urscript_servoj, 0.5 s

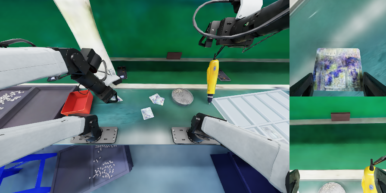R joints -18 52 65 -49 -16 -10, 277 -270 304, 82 3 -57, 2 -100 -2, 98. L joints -6 57 36 -56 12 34, 174 176 77, 19 -23 -95, -66 -75 5, 65. Camera -87 1 425, 61 0 -80, 0 -100 0
servoj([-0.3084, 0.9144, 1.1342, -0.8487, -0.2829, -0.1764]) # right
rq_move(0) # right
servoj([-0.1069, 0.9966, 0.6200, -0.9731, 0.2144, 0.5853]) # left
rq_move(86) # left

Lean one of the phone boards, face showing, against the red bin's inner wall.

servoj([0.1165, 1.0725, 0.8258, -1.2478, 0.0982, 1.0683]) # left
rq_move(124) # left
